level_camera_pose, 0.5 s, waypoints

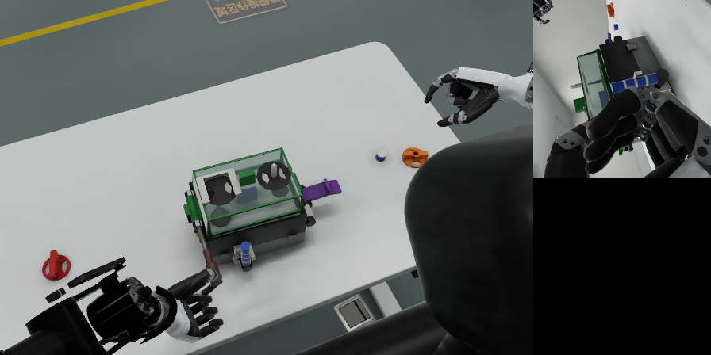R 302 726 634, -93 27 -23, -24 1 97, 49, tips -68 107 188, -74 177 204, -73 119 151, -92 124 140, -112 129 130. L -85 857 367, 50 22 84, -27 96 -10, 19, tips 49 117 185, 52 173 195, 53 126 143, 74 131 135, 94 134 126. Camera 968, 0 83 56, 100 0 0
R576681409407527477476501597049t500500500i500500500m500500500r500500500l500500500 L479714342550522584473596490019t500500500i500500500m500500500r500500500l500500500

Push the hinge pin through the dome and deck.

R576681409407527477476501597053t500501500 L479714342550522584473596491000
